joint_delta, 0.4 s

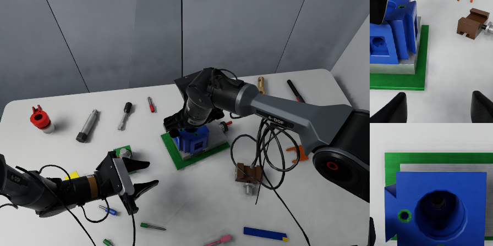R joints 40 124 -97 -10 55 27, 387 -22 126, 26 7 -96, 30 -95 1, 98. L joints -3 112 -27 71 -63 -9, 269 104 103, 29 -86 -42, -95 -32 2, 52. Camera 10 48 710, 55 -8 -83, -14 -99 0

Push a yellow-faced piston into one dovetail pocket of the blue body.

R460509482524492422459 L500500500500500500499
